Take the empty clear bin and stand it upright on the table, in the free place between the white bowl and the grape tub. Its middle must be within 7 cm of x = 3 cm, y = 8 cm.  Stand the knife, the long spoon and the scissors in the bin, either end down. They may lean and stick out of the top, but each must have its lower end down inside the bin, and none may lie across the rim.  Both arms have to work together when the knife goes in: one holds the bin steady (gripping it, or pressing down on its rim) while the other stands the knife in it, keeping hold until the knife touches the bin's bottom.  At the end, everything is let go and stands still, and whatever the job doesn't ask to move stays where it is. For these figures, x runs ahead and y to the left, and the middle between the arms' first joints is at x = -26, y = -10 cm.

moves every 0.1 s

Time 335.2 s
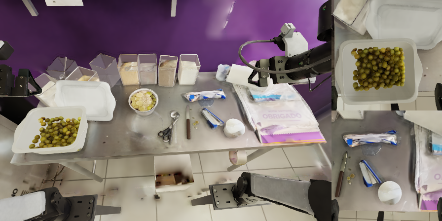C557 R578580332494586551599500512098 L403585315496590543600500509098

R500501504503503500500 L500497512506500500500
R499501509506507500500 L500495524511501500500
R491511505508509500489 L502499537515502499500
R482518500509509501489 L506502546519503497500
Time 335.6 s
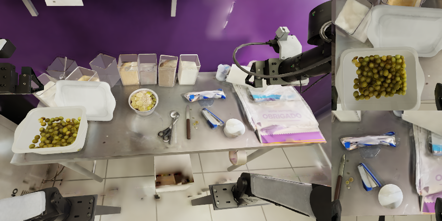C557 R576584333496585552600500509090 L402587321496587548600500508098

R483515497509508501494 L508501541517503497500
R483514498509509501492 L509499544518504497493
R482517500510510501492 L509496547519505497493
R478524497509509502500 L510500550519506497500
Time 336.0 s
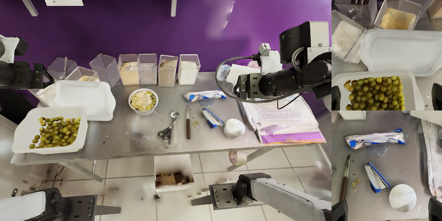C557 R568593330497583556600500506080 L404591332500581559600497504092

R477524496509509502492 L511503553517508497492
R478522498510510502492 L511504555516509497493
R478521499510510503500 L511503555516509497500
R478523499509510503493 L512504553515510498490
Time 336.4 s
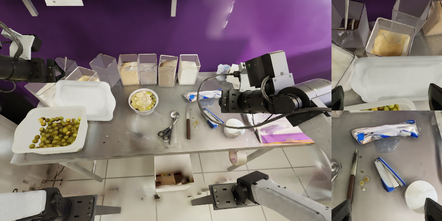C557 R559604326498581559600500503071 L406596346506574567600495497083

R478522499510510503493 L513505552513511499490
R478521498510510503500 L513505550512511499494
R479521498509509503493 L513507549510512500488
R480520497509509504493 L513506548509512501488
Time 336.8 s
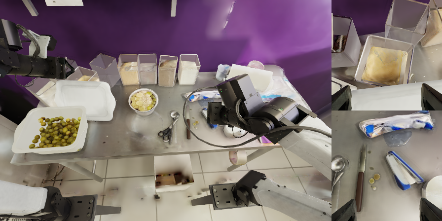C557 R550614323499578562600501501061 L409604359512571569599493489068

R479521497508508503500 L513503549509513501494
R479523496507507503494 L513499551510513501486
R480524497506506502494 L513499550509513501486
R481525496506506501500 L513500550508513502493
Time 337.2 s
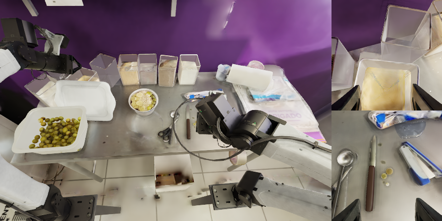C557 R542623320499577564600502500054 L411610373519570569598494479052

R486517499506506501500 L512498539507512501500
R487516499506506501494 L511498535506511501488
R489514500506506501494 L510497532505510501488
R489516498505505500500 L510496532505510501493
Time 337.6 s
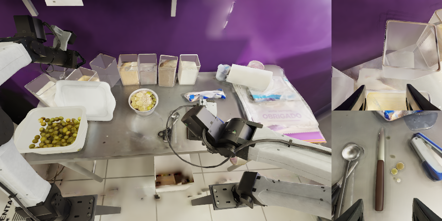C557 R536630318499575566600502499048 L412612384523568569596496472040

R491515498504504500500 L511499526504509501500
R494511499504504500500 L511502519502508500500
R497507500504504500500 L510501515501507500500
R498506499504503499500 L508498514502506500500
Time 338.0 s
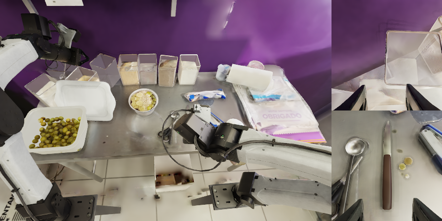C557 R532634317500575567600503498048 L413614390525568569594498467040

R499506499503503499500 L508497512502506500500
R500507498502502498500 L508498511502505500500
R501508498502502497500 L508498512502505499500
R501508498502502497500 L508499512502505499500
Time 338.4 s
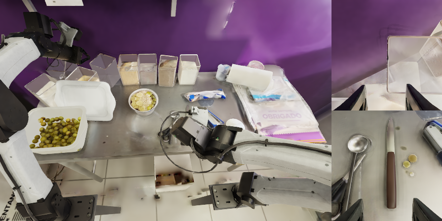C557 R531636316500574567600502497048 L413614393526568569594499465040

R502507498502502497500 L507499511502505499500
R503504500502502497500 L507498508502505499500
R504502500503502498500 L507497505502504499500
R505501500503502498500 L507496504502504499500
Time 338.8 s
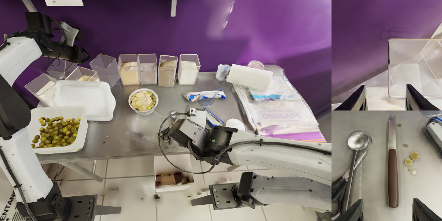C557 R530637315500574567600502497048 L413615394527568569593499464040

R505500500502502497500 L507496504502503499500
R506500500502502497500 L507496504502503499500
R506500501502501497500 L506497503501503499500
R505500500502501497500 L504498502
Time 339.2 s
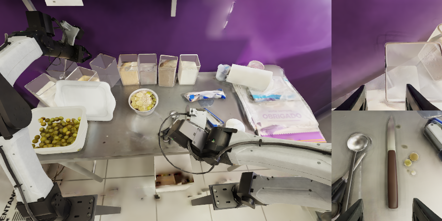C557 R530637316501573568600502496048 L415614395529566569593498462040

R505501500 L502499501
R503501499
R503501499
R502501499
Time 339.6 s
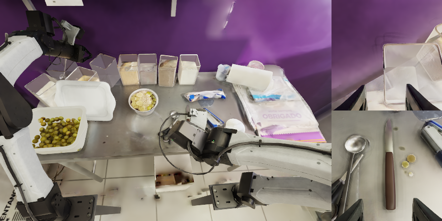C557 R531637316503572569600500496048 L415613395530566568592498461040

R502502499
hold
hold
hold
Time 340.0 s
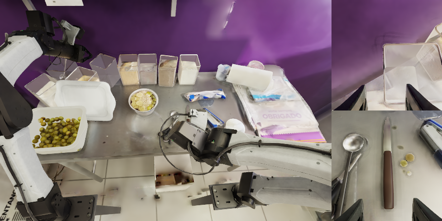C557 R531638316503573569600500496048 L415613395530566568592498461040

hold
R494502505501499503500 L500502505501499500494
R488504510502498506500 L501503511502498500494
R491517514502498505500 L505511518503498500495
R494524515501498504500 L507515523503499500500
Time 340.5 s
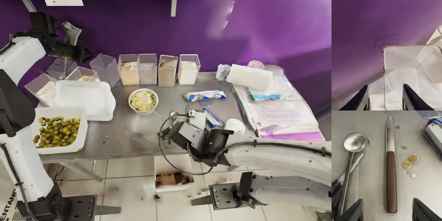C557 R531641317503572569600500496048 L416616397531566568592498460034

R497527515501499503500 L507516523503498500500
R493516512501499505500 L503509518503498500500
R490511510501498506500 L500506513503497500500
R490510508501499505500 L499502511504497500500
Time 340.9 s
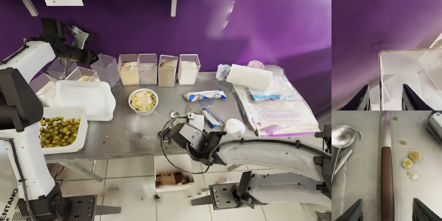C557 R532648319504572569600499496048 L419622401532566568591498459033

R494513506500499504500 L498503510504497501500
R496513504500499503500 L499506509502497501500
R496507504500499504500 L499508507501497500500
R494505504500499503500 L499509505
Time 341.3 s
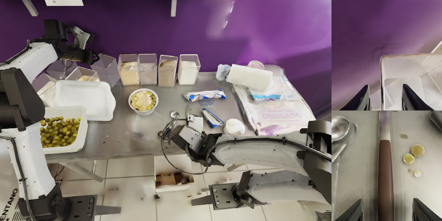C557 R533653319504572569600499496048 L419623403532565569591499459033

R495505504500499503500 L498508505500497500500
R496508502 L498507504
R497508502499499502500 L499510504
R497506502 L499509504
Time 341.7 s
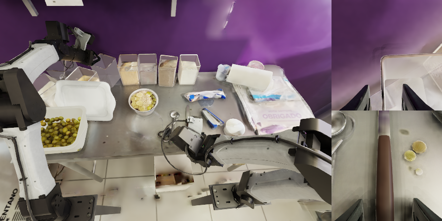C557 R533655319504573569600498496048 L419625404531565569591499460033

R495503503 L499508503
R496502502 L498507502
R497502502 L497506501
R497502501 L497506501
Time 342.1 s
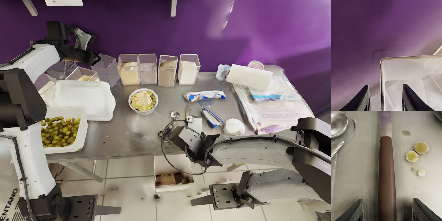C557 R532655320504572569600499496048 L420625404531565569591499459033

R497502501 L497507500499497500500
R498502501 L498507500
R498502500 L499506499
L499502500
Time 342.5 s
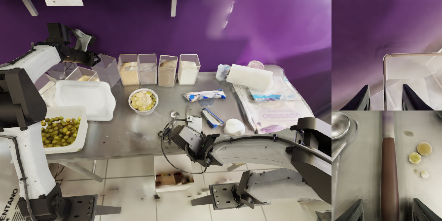C557 R532655320502573569600500496048 L419626404530565570592499462033

hold
hold
R501502499
hold
R501501499
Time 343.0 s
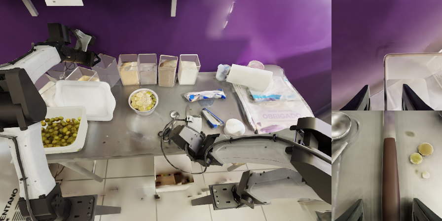C557 R531655320502572569600501497048 L419627404529565570593499462033

R501501499
R501501499
R501501499
R501501499499500500460 L500499500500500500467
R501501499499500500460 L500500500500500500467
R501501499499500499472 L500500500500500500488
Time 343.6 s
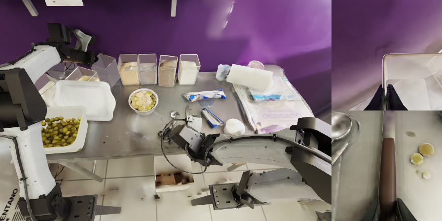C557 R531655320502573569600501497017 L419627404529565570593499462005

R501501498499500499484
R501501498499500499484
R501501498499500499484
L501493498501501500497
L501486497503501499497
L500473493505501499497
L500460489508501498497
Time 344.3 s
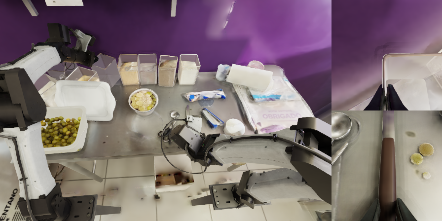C557 R531655320502573569600501497017 L419627404530565570593499462005

L499446487511501498497
L500431488515501497497
L501426493517501497497
L499420493520501497497
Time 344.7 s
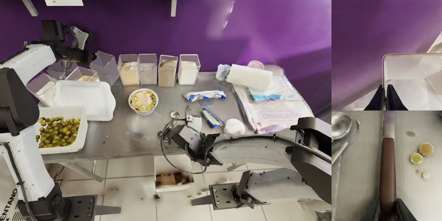C557 R531655320502573569600501497017 L420618400531561573592500462005

L497420491522501496497
L496427490520501496497
L494424489521499496497
L493420490522497497497
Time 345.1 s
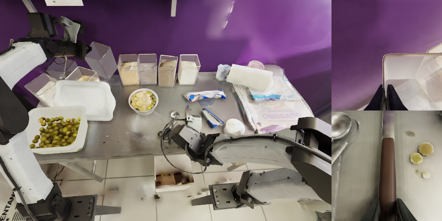C557 R531655320502573568600501496017 L419606398531552580593502462005

L493423488521496497497
R505499497499501497490 L502429480519493498497
R508497493497502494490 L510437472516489499497
R510496493496502494490 L512447472513488500497
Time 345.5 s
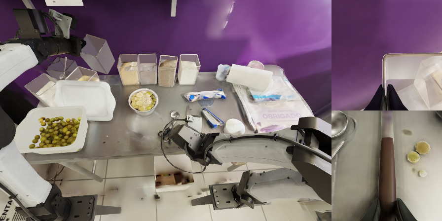C557 R532655320505574567600498495016 L420596392526544586595504469005

R502486493497501496490 L521453474511488500497
R493476494497500500490 L524460475509488500497
R484467495498500503490 L525469471507487500497
R482468500501500505490 L516471477507489499497
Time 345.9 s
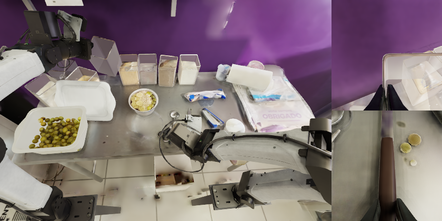C557 R533652316509579561600492496016 L431594384519545587597506476005

R474464503501501510490 L515470477507488499497
R469461504500502514490 L515469476507487499497
R461454505499502519490 L519471471506486499497
R464459506501501518490 L516471475507489499497
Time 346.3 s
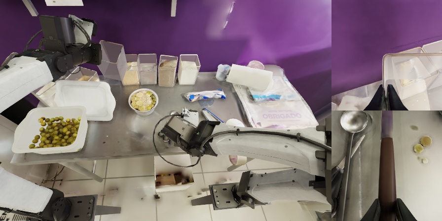C557 R527645315505583556600497496016 L439593378512545588598507483005

R467462504500501518490 L514474472505488498497
R468464503498502517490 L511479469504486498497
R464460504497502519490 L512483464502485498497
R467463506500502518490 L509482470503488498497
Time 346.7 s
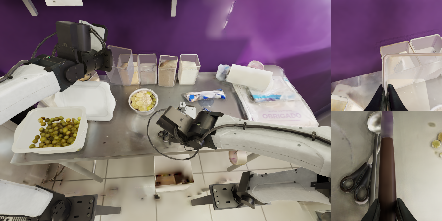C557 R519637314494587549599510494016 L450593368506547588599508489005

R469466506499502517490 L505484468502488498497
R470467505498502517490 L500487464501487497497
R464461506498503519490 L500491458500486497497
R467465508499502517490 L500489464501488497497
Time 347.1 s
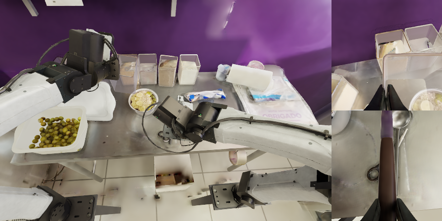C557 R512630313484589542597521491016 L455594358500550586600508496005

R468467507498503517490 L496491463500488497497
R468467506497503517490 L488495461499488497497
R465462508497503519490 L486499454498488497497
R469465510499503517490 L486496462499490497497
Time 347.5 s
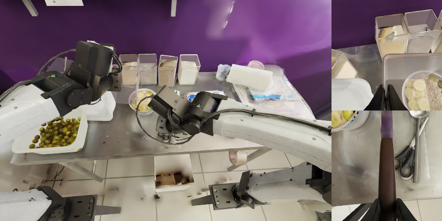C557 R506625311477591535595529488016 L456596348495554584600507501005

R470465510499503517490 L481496465499490496497
R469465508498503518490 L474500465498489497497
R465461509497503519490 L470505460497489497497
R469464510499503517490 L475501467498491498497
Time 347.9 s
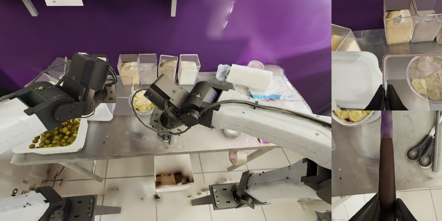C557 R498617310466590527590539483016 L452600335491560580600505507005

R469463510498503518490 L475501467499491497497
R469463508496503518490 L473502466499490496497
R466459509495504519490 L471506461498490496497
R461454508492504522490 L473513465501490495497
